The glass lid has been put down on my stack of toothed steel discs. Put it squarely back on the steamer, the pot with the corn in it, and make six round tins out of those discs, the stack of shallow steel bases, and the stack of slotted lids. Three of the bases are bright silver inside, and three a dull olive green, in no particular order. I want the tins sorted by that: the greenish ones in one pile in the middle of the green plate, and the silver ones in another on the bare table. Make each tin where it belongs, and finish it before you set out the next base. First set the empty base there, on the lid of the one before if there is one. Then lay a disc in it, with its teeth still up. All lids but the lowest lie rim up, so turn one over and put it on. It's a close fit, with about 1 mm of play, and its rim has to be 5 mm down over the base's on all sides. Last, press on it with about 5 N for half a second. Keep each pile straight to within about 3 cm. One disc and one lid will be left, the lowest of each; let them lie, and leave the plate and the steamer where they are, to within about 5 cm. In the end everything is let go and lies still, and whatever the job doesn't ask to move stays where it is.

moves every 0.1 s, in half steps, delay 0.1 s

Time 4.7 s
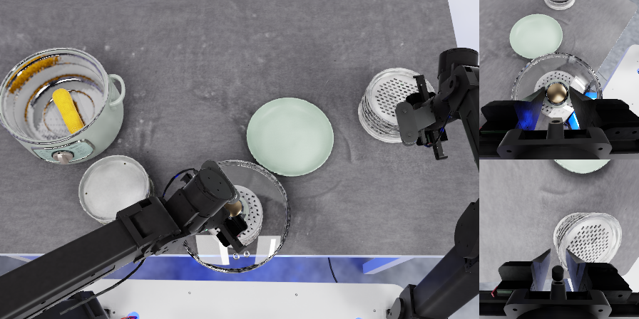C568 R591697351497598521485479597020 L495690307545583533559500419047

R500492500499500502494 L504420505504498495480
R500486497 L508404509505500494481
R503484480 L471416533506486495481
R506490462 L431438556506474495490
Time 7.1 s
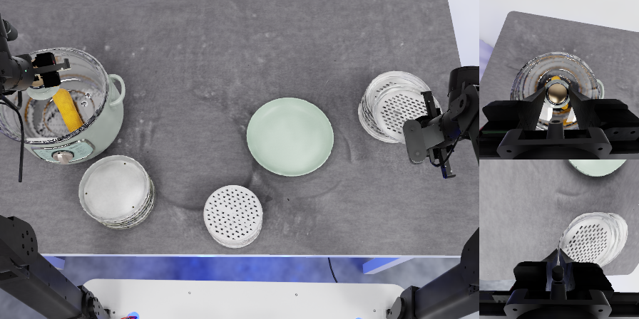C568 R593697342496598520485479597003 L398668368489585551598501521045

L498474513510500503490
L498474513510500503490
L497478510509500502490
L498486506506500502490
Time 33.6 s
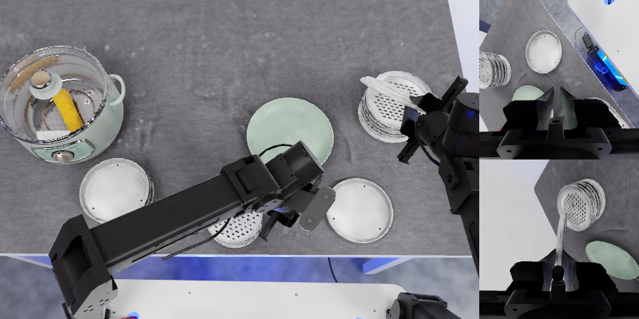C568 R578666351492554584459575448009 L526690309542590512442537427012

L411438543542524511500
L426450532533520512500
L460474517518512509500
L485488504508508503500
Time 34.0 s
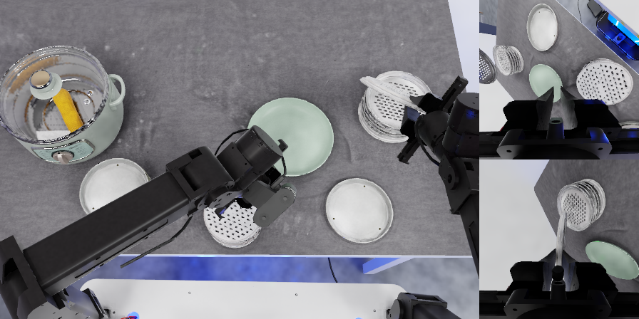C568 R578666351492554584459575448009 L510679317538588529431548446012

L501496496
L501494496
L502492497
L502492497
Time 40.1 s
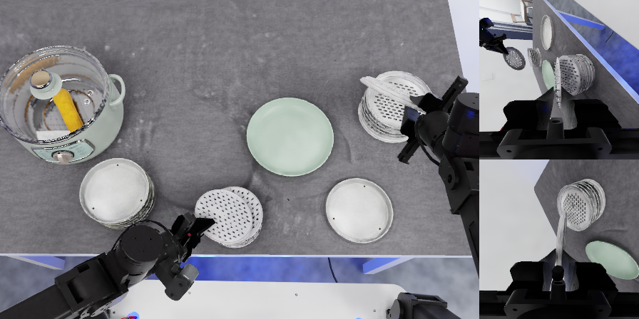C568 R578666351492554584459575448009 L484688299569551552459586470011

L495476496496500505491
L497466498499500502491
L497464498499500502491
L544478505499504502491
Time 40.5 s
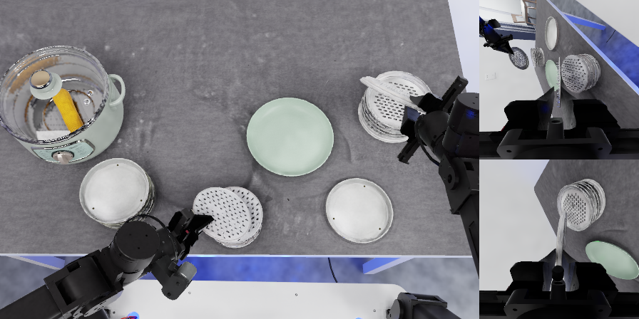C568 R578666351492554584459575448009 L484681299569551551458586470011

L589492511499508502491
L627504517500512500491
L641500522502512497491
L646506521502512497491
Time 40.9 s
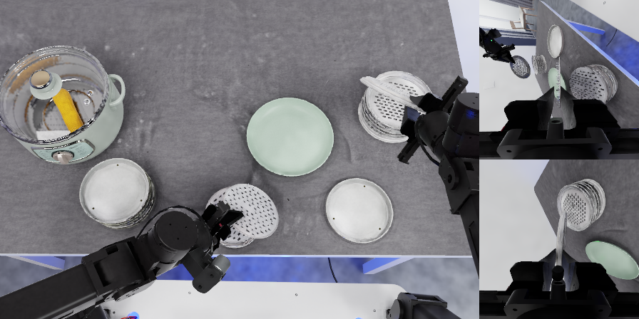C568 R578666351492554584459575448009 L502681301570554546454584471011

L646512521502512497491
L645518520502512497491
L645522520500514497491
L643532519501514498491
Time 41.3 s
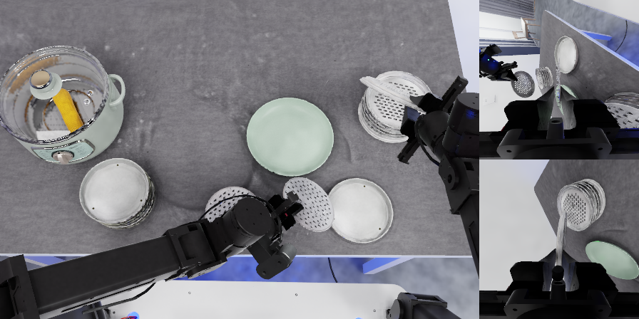C568 R578666351492554584459575448009 L530685305574553541453584475011

L643538516500516500491
L616554508500514500491
L590564507500512500491
L548566503500508503491
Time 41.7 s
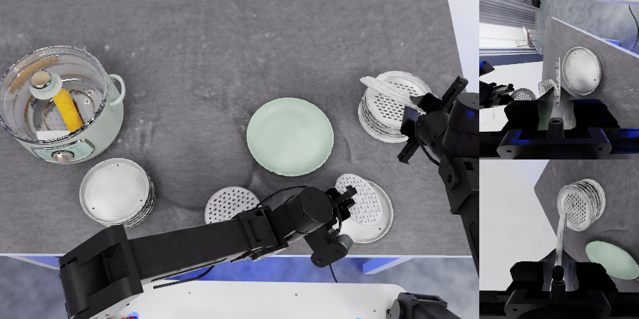C568 R578666351492554584459575448009 L554692309577553535452585479011

L520560500
L505534496
L502520497
L502510497
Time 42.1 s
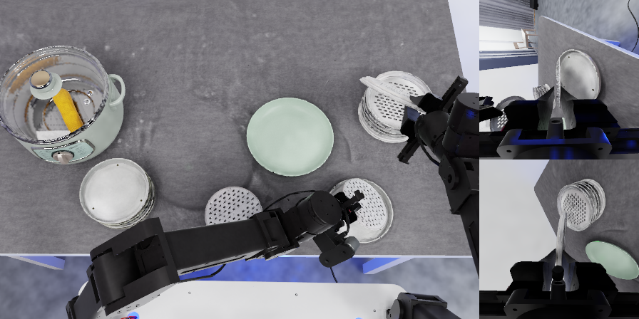C568 R578666351492554584459575448009 L558700309577553534451585480011

L501510496
L501512496
L501512496
L500510497
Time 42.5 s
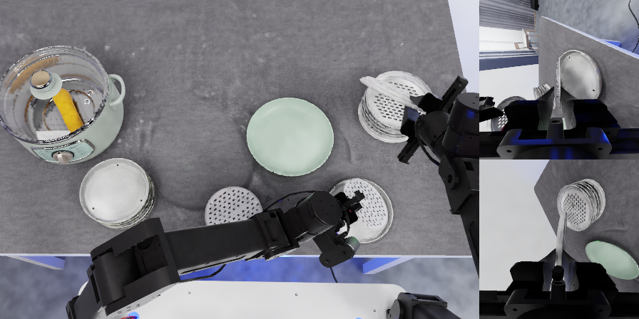C568 R578666351492554584459575448009 L558700309578553534451585480011

L498506499
hold
hold
hold
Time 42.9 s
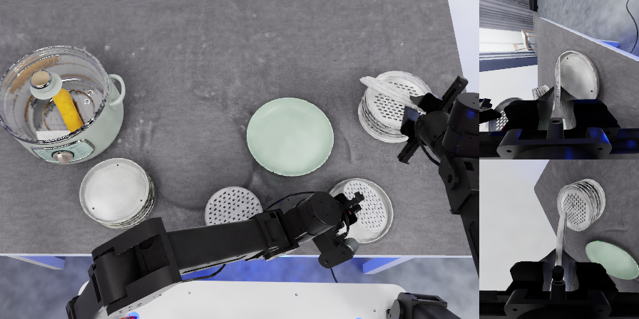C568 R578666351492554584459575448009 L558701309578553533450585480011

hold
L497512498498500503536
L496522495497500508536
L496524495494498511528
L495520496494498515508
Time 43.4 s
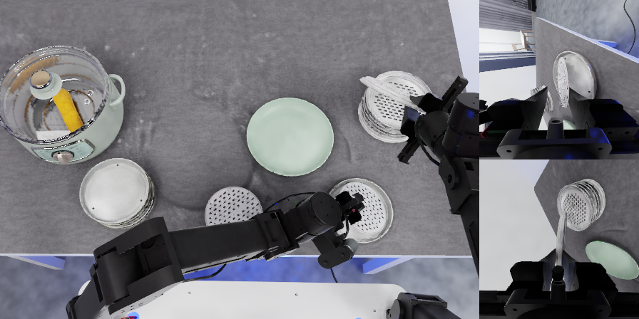C568 R578666351492554584459575448009 L558703308577556532448583480041

L494514498494498515500
L491518498493498517500
L485524496491498518500
L482526494491498518500
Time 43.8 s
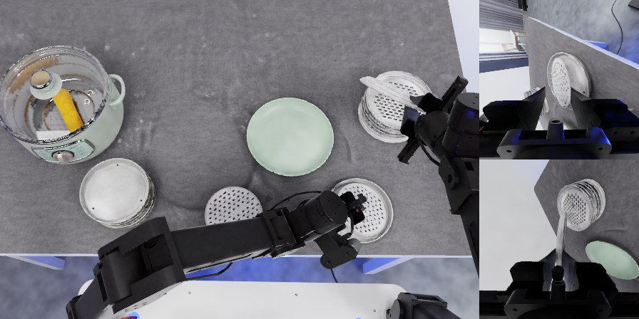C568 R578666351492554584459575448009 L557706307572563530441578477045

L478518493494498515500
L474508491495498514500
L476496492496498509500
L480488493497498508500
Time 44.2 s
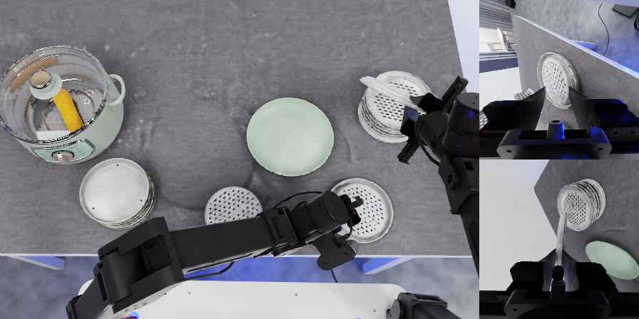C568 R578666351492554584459575448009 L554709306566570528435571474045

L474474491
L467462488
L477456491
L488460496
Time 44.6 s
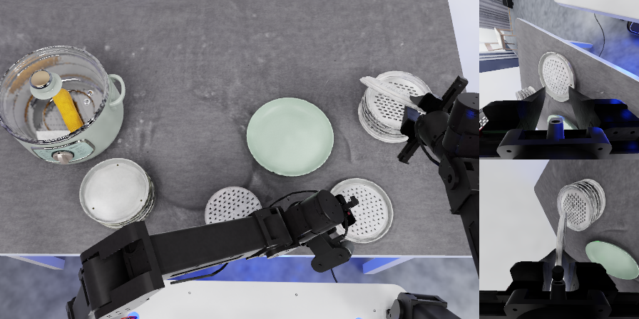C568 R578666351492554584459575448009 L550703305564571527434570474045

L494480498
L496490499
L496498499
hold
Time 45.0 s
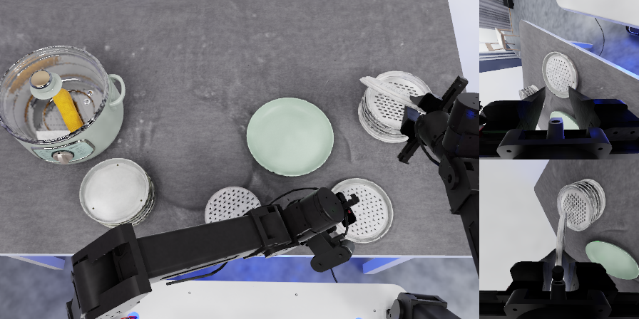C568 R578666351492554584459575448009 L549700304564572527433570473045

hold
hold
hold
hold
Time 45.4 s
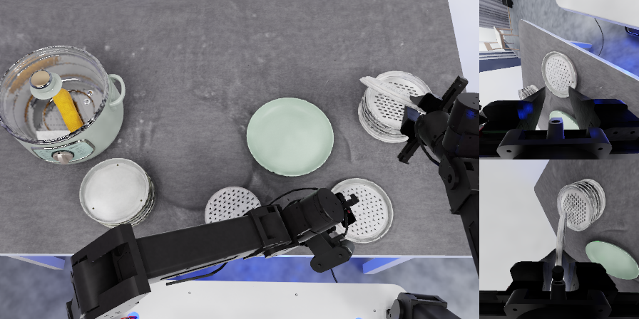C568 R578666351492554584459575448009 L549700304563572527433569473045

hold
hold
R496498482487482488492 L500486500500500500479
R493498462473464475492 L502472501500500500479
R486506435465436467492 L459474505482470497488
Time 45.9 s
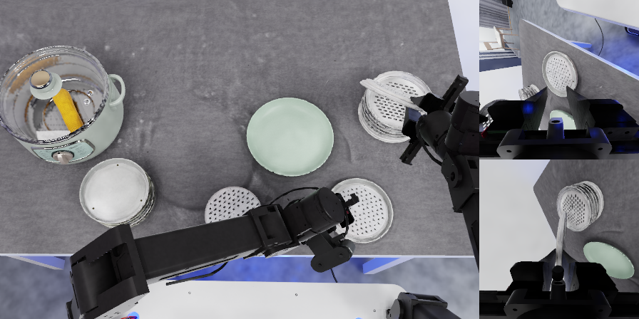C568 R578665349490558581465574443009 L549698304563572528433569473031

R481522414458416466492 L414486509466440495500
R475542397470400480492 L376496516453414493500
R470552389482394494492 L364498519450402488500
R465562382512398514492 L359496523450392483500
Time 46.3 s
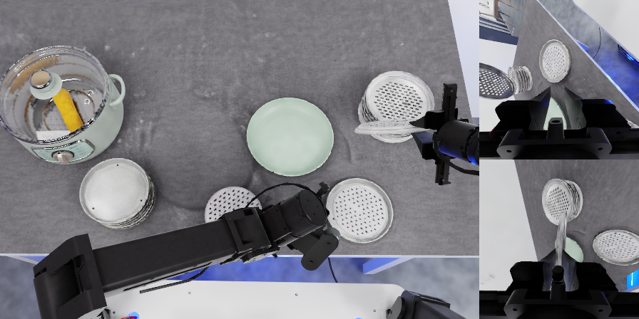C568 R576668335466575557511563423009 L533694304555576535452563439025

R465564382537406527492 L359496520451390482500
R465568392562434534492 L360496518455390479500
R469568405579456534492 L356496516459388477500
R475558429574480525492 L356496516465388477500
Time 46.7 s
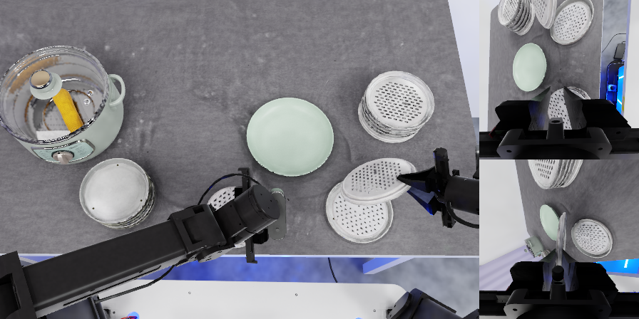C568 R572683313431556546530580449009 L506692308537582544513542410025

R481544451565494516492 L355496517469386475500
R489516477542500507492 L356496516475386474500
R495498494523500502492 L355494515479384475500
R498486503510500503492 L353494513483384475500
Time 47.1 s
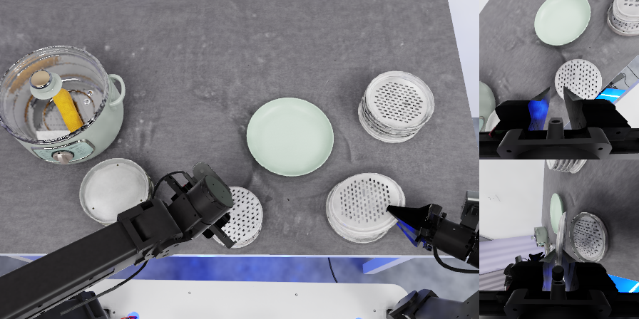C568 R570692305424534556526594478009 L480690311518586548574520436025

R496490502505502506492 L353494513486384475500
R496490502501502508492 L374494512491402478500
R496490502501502508492 L397496508495418484500
R497492500 L442498504499454492500
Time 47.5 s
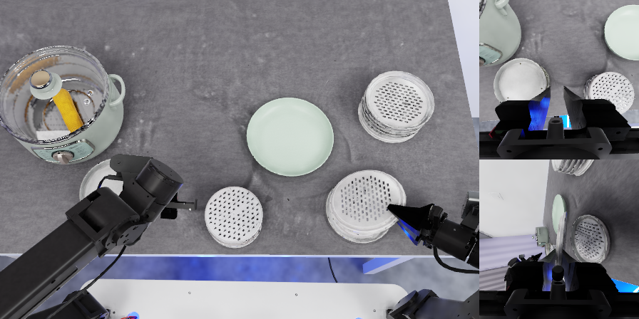C568 R570692305424532557526595481009 L455689314499589547600503497025

R497494500 L474500501500480500500
L492500501
L492500501
L493498502
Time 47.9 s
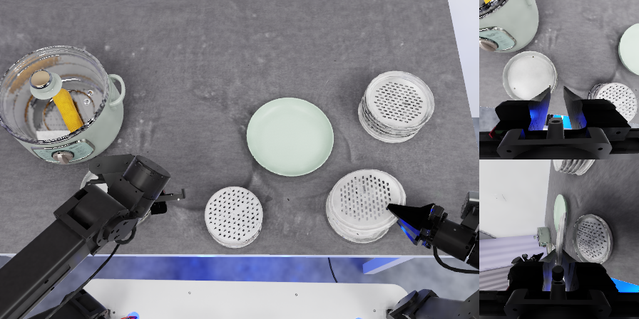C568 R569691305424530557524595481009 L451689314495589545599500511025

L494498501
L496500502
hold
hold
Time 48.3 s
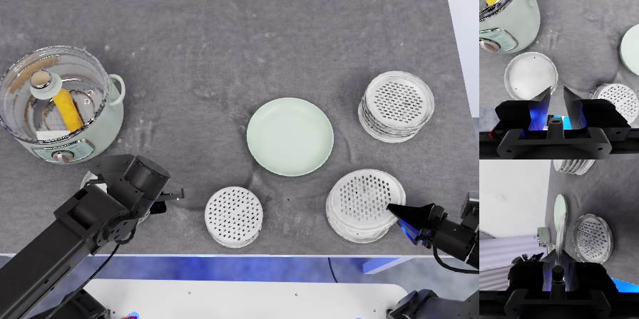C568 R569691305424530557524595481009 L450689314494589546599501512025

hold
R501520498 L496522519
R502540497 L493544540
R504544498 L495552544
R506538499 L503548537501504496500
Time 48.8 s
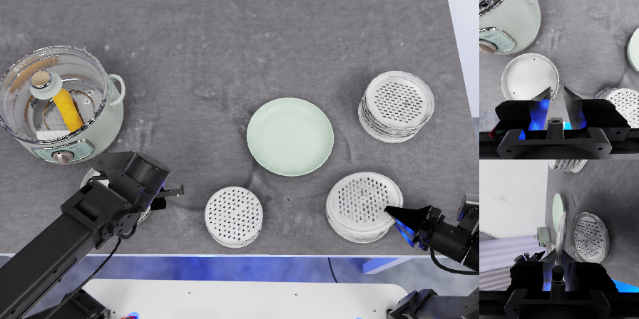C568 R569695305423529557522596480009 L448694318492589545599503513025

R503524500 L507538520502504494500
R501512498 L507534510
R501506498 L506518505
R501504498 L506506502
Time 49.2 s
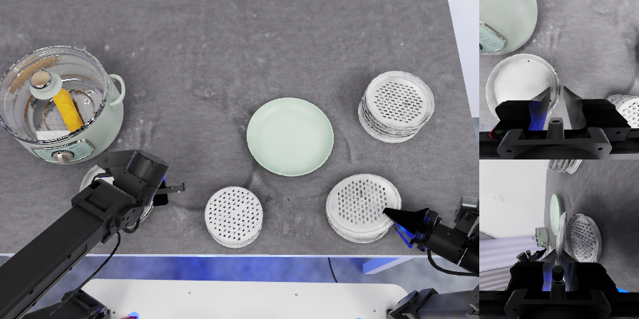C568 R569698305424529558523596481009 L448701321493589545599502512025

R501504498 L506500502
R501504498
R501504498
R501504498
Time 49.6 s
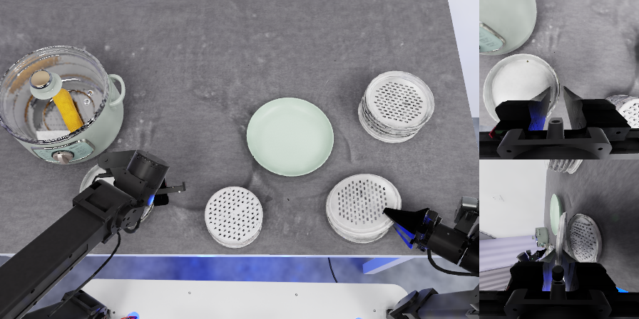C568 R569698305424529558523596481009 L448702321493589546599501512025

R500504497
R500504497
R500504497
hold
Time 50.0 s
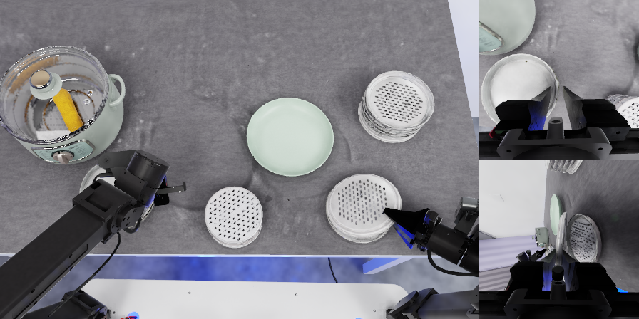C568 R570698305424529558523596482009 L449702321494589546599500512025

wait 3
R501512498493500492540
R502522497489500484540
R500512503486500482540
R497498508484502481523
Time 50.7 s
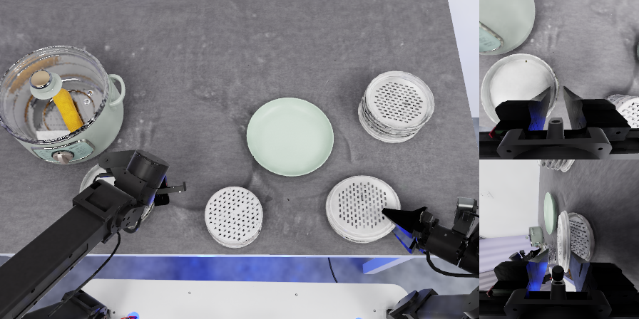C568 R570701304426539555531592477043 L449702321494589546599500511025

R496498509481504479510
R497506508478504476500
R498514506475504477500
R501516506476504475500
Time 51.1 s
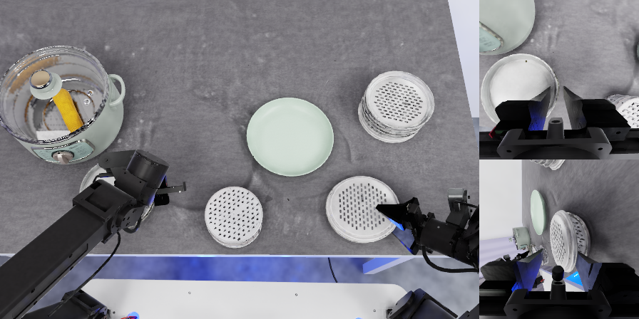C568 R569703304434557548546582466059 L449702321494589546599500511025

R509512502479504472500
R515510496477504471500
R518510493474504468500
R516512492473502465500
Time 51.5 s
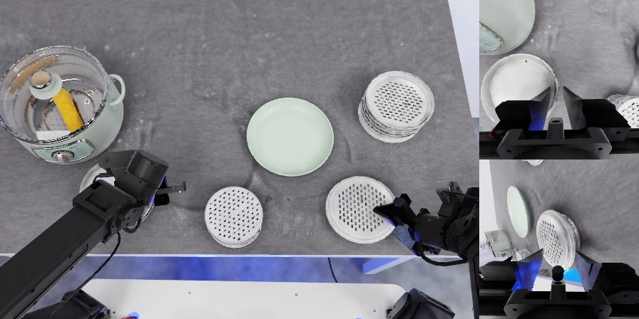C568 R571707303448577538561564454059 L449702321494589546599500511025

R516514492475502467500
R517516490475504467500
R518514489481504476500
R518510489487504483500
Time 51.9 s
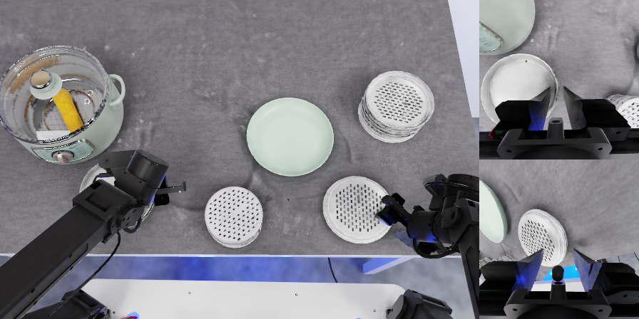C568 R574710300467592523574540445059 L449702321494589546599500511025

R511502496495502494500
hold
R496494505
R495494506
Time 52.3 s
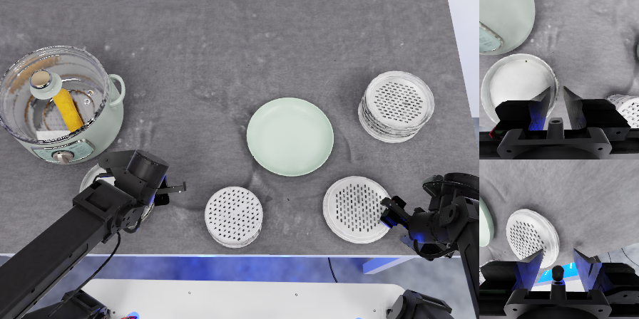C568 R576712298473594518575533443059 L449702321494589546599500511025

R495494506
R496494505
R496496505
R496498502
hold
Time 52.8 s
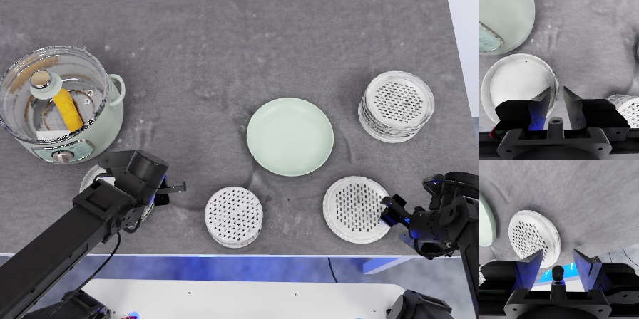C568 R576711299472594519575534443059 L449702321494589546599500511025

hold
hold
hold
R500480500500500500460
R500460500500500500460
